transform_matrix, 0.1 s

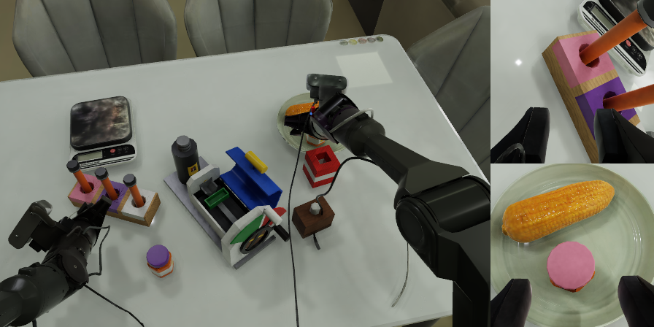R 544 -245 83, 57 -18 -80, -29 -96 1, 60. L 407 245 70, 78 6 -62, 47 -72 51, 29. Camera 13 7 743, 57 -9 -82, -16 -99 0
right matrix: 0.772 -0.287 0.567 0.544 -0.225 -0.958 -0.179 -0.245 0.594 0.011 -0.804 0.083; gripper: 0.060
left matrix: 0.417 0.470 0.778 0.407 0.691 -0.720 0.065 0.245 0.591 0.510 -0.625 0.070; gripper: 0.029

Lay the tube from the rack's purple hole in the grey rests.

right matrix: 0.773 -0.287 0.566 0.544 -0.225 -0.958 -0.179 -0.245 0.594 0.011 -0.805 0.083; gripper: 0.061
left matrix: 0.362 0.188 0.913 0.412 0.330 -0.942 0.063 0.226 0.872 0.279 -0.403 0.089; gripper: 0.030
